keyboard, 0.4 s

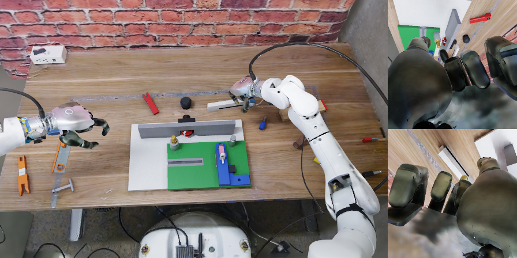R 173 1000 649, -17 98 -12, 39 -4 -92, 30, tips 41 -140 240, 43 -180 240, 32 -140 150, 53 -143 142, 67 -149 120. L -285 860 442, 39 92 -6, 54 -17 83, 27, tips -6 148 237, -6 184 235, 4 149 142, 22 154 132, 41 162 118. Camera 1123, 0 88 48, 100 0 0

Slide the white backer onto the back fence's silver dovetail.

R> a32 f21 w35 i1 e7 j2 z3 L> z2
